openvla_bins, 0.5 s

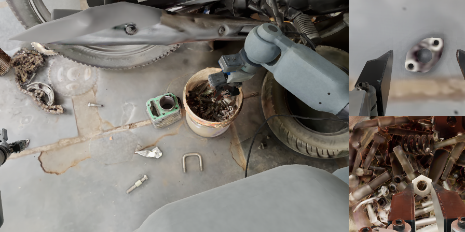R 142 -59 1039, -31 43 85, -31 -89 34, 14. L -595 104 1158, -10 -14 98, 97 -23 6, 50. Camera 1190, 0 -28 -96

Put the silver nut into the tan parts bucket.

129 132 150 129 129 126 0 128 128 128 128 128 128 125
